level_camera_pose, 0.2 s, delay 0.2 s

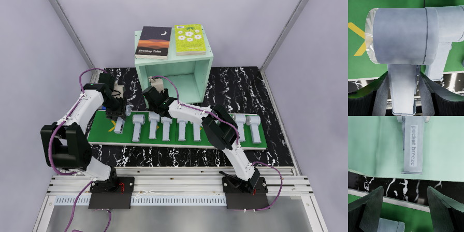R -97 758 542, -15 57 81, 98 0 17, 58. L -278 727 414, 10 96 25, 99 -9 -7, 38. Camera 853, -1 86 51, 100 1 0
R476690385485557581598500517058 L431682354510596525599491493038

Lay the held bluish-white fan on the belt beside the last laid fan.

R476694391488556582599498516058 L427689355501595532600500496000
